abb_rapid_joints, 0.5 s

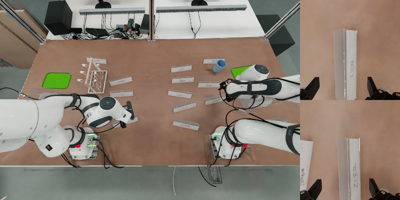R joints -6 -18 4 -174 5 157 72, 304 -539 82, 2 0 -100, -98 -20 -2, 88. L joints -47 -14 -26 -169 -14 154 14, 119 224 82, -1 0 -100, -96 -29 1, 89. Camera -53 22 936, 35 1 -94, -1 -100 -1
T_ROB_R: MoveAbsJ [-6.4,-18.0,4.3,-173.8,5.2,157.1,71.8], vmax, fine, tool0;
T_ROB_R: g_MoveTo 88.2;
T_ROB_L: MoveAbsJ [-46.6,-14.1,-26.5,-168.7,-14.3,154.2,14.2], vmax, fine, tool0;
T_ROB_L: g_MoveTo 88.8;

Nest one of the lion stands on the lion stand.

T_ROB_R: MoveAbsJ [-9.1,-1.8,1.2,-171.0,4.4,169.2,66.3], vmax, fine, tool0;
T_ROB_R: g_MoveTo 88.8;
T_ROB_L: MoveAbsJ [-39.5,0.6,-28.4,-168.2,5.7,167.5,0.1], vmax, fine, tool0;
